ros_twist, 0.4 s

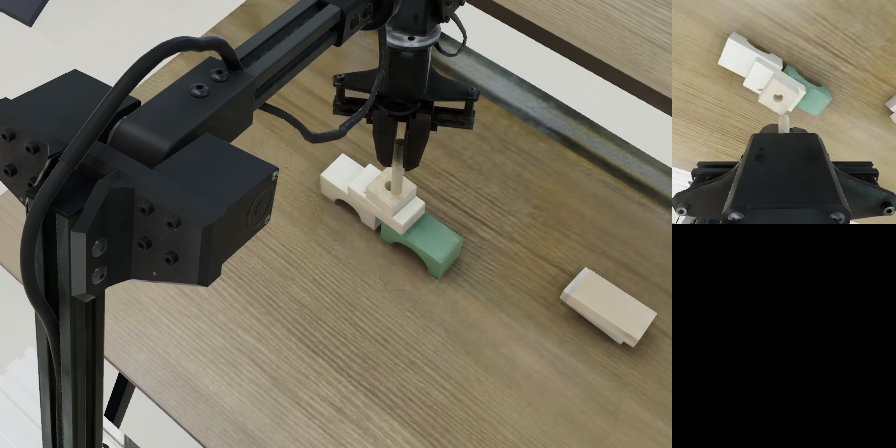R 345 36 121, -20 -15 -97, 50 -87 3, 7. Camera 34 -156 617, 40 32 -86, 63 -78 0

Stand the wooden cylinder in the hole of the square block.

twist: {linear: {x: 0.020, y: 0.008, z: -0.027}, angular: {x: -0.32, y: 0.59, z: -0.03}}
gripper: {position: 0.000}
